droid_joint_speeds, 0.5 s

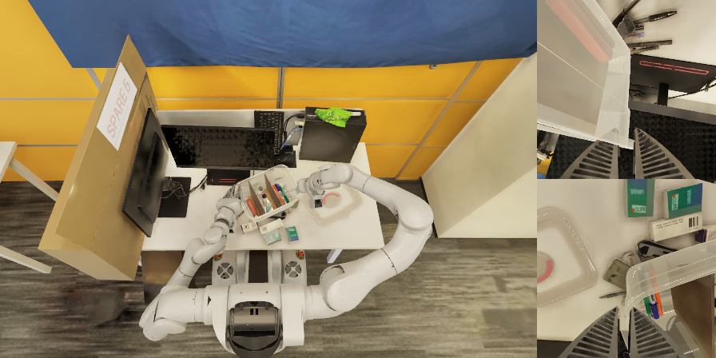R joints 39 -62 -136 -114 -38 35 35, 522 -197 198, 32 20 -93, -16 98 15, 12. L joints 97 29 17 -142 124 -40 -46, 544 85 203, 89 -19 -42, 11 97 -21, 17. Camera -130 -25 1473, 49 -2 -87, -3 -100 1

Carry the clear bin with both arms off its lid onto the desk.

[-0.17, 0.21, 0.21, -0.22, 0.26, -0.36, 0.31, 0.96, 0.37, 0.30, -0.51, -0.07, -0.21, 0.15, 0.31, 0.91]
